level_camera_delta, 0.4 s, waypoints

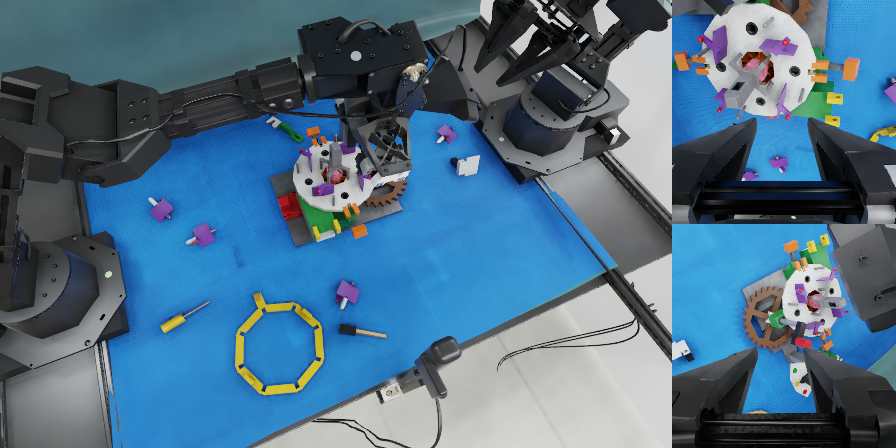R 222 348 415, -50 81 -30, -86 -51 7, 36. L 43 448 346, -14 98 16, 32 20 -92, 39. Camera 646, 2 89 46, 100 -2 0

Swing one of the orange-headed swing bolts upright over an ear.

R500499499500500500501 L518524456524498509490
